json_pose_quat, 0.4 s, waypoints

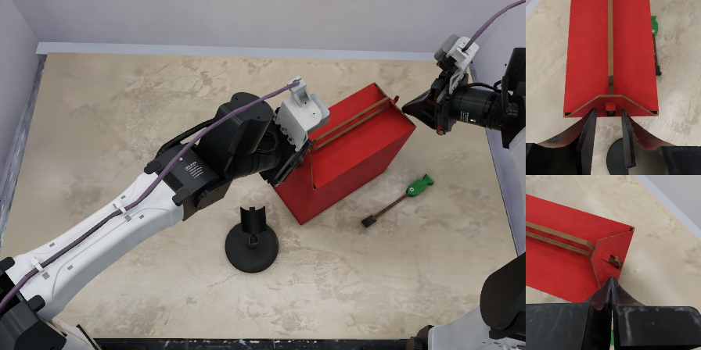R 441 -280 236, 54 72 -44, 80 -60 1, 0. L 334 -63 240, 47 -73 -50, -84 -55 0, 26. Camera 13 10 862, 41 -3 -91, 0 -100 3
{"right": {"position": [0.441, -0.280, 0.236], "rotation": [0.232, -0.756, -0.382, -0.478], "gripper": 0.000}, "left": {"position": [0.334, -0.063, 0.240], "rotation": [0.239, 0.761, -0.411, 0.441], "gripper": 0.026}}

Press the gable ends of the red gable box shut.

{"right": {"position": [0.434, -0.270, 0.236], "rotation": [0.248, -0.760, -0.379, -0.467]}, "left": {"position": [0.341, -0.076, 0.240], "rotation": [0.240, 0.755, -0.409, 0.453]}}
